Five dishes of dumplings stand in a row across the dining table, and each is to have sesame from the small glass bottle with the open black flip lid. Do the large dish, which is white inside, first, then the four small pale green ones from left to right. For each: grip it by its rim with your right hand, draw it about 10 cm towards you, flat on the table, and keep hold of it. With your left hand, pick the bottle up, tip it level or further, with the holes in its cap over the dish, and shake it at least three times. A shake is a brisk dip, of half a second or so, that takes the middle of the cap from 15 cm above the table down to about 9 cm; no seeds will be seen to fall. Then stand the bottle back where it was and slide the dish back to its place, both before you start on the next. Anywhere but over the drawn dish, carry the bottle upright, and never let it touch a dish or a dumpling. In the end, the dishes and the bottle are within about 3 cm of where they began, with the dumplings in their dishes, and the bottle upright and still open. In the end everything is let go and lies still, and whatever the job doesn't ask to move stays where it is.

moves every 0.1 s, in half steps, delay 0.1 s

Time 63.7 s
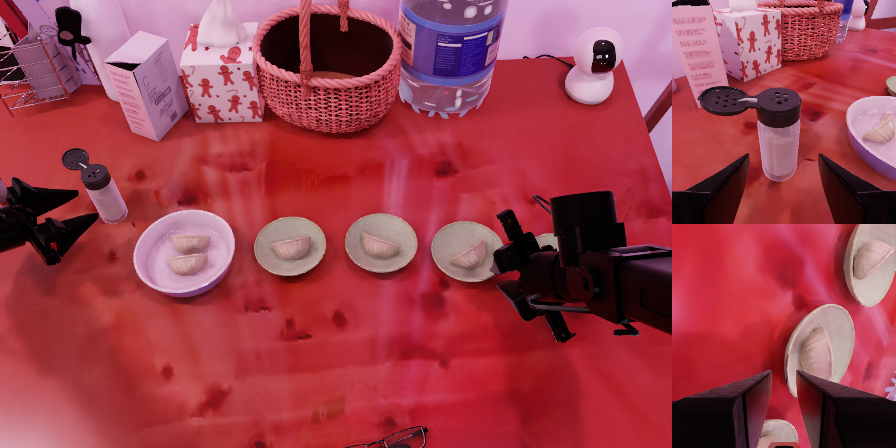C553 R548673355468579552459439568020 L408664382569536563433502574057

R497506512502502502479
R501502508502502500479
R502500504500502500491
R502502502500502500495
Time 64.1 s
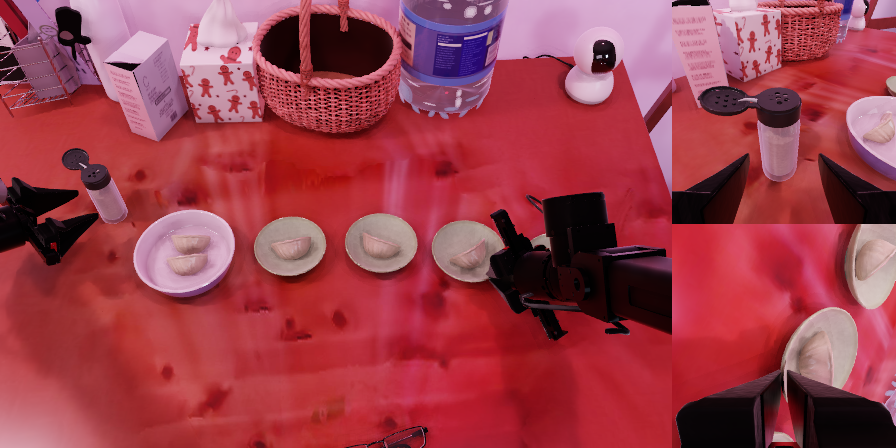C553 R547674356467579552459438567005 L408664382569536563433502574057

R502500494500502500495 L507502510
R501500484500502500495 L511506517
R501500458 L524512531
R498500440 L528522536
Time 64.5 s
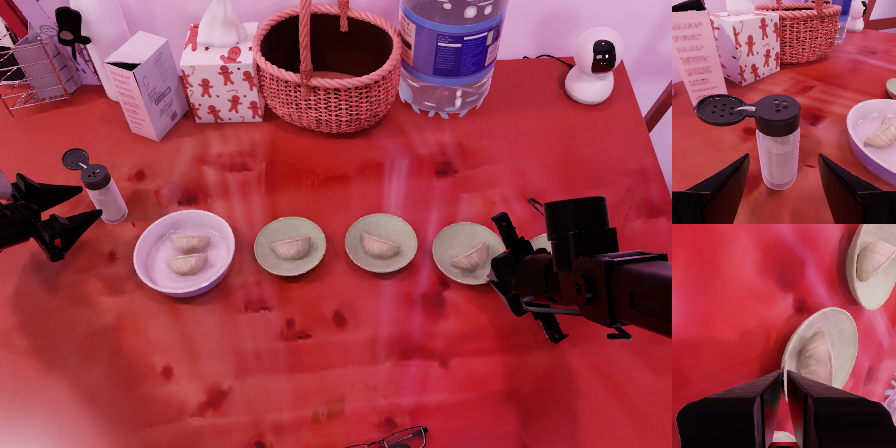C553 R547674354467578553459438567005 L410664383570535562434501575057

R497500426 L526522532
R497500420 L518518527
R497500424 L503512516498496502460
R498500430 L497510508498496502460
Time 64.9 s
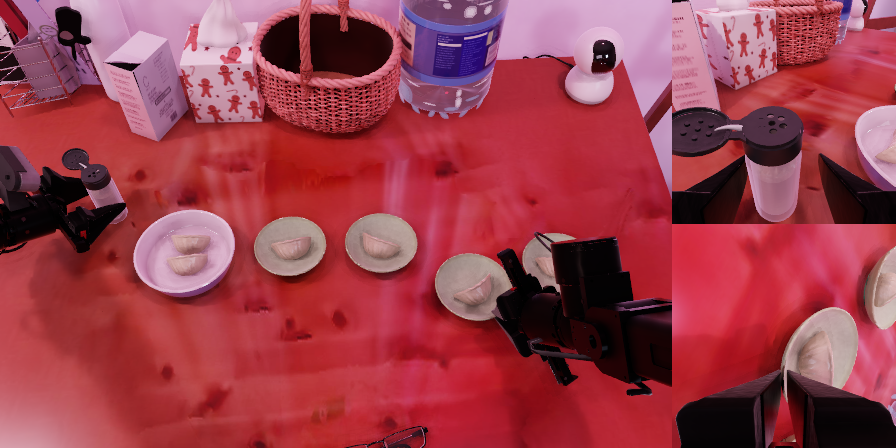C553 R547674340467579553459438567005 L416666388571535561434501575051

R499500450 L494508504498496500460
R500498468 L494508504498496500463
R501498486 L494508504498496502463
R502498496 L494508502498496502463
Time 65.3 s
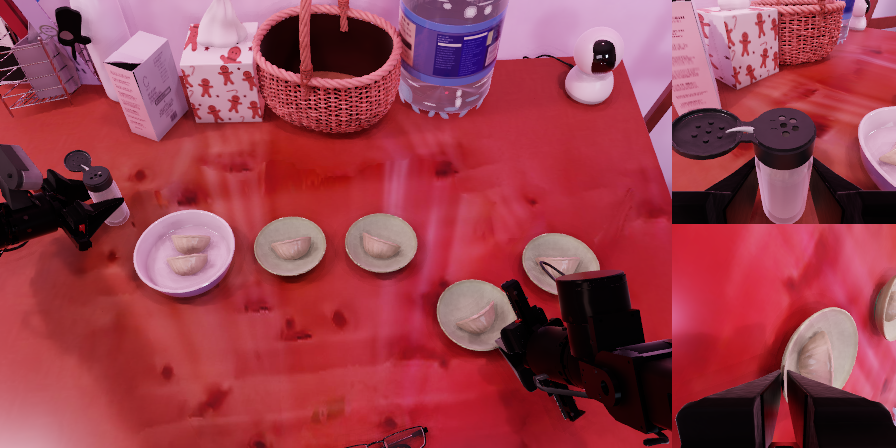C553 R546674331467579553459438567005 L416666389570535562434501575038

L494494502
L496480502
L502442500
L508404497
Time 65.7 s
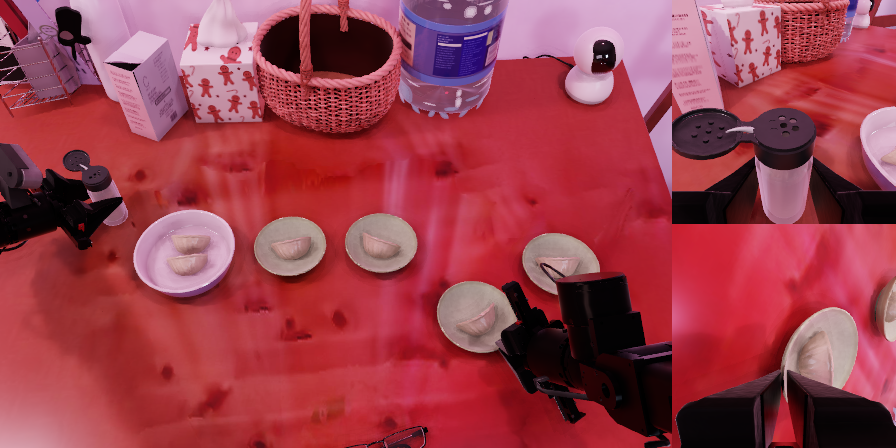C553 R546674331467579553459438567005 L416666389569537562432502574038

L553396485
L596414468504498498490
L639456455
L645476455504496498490
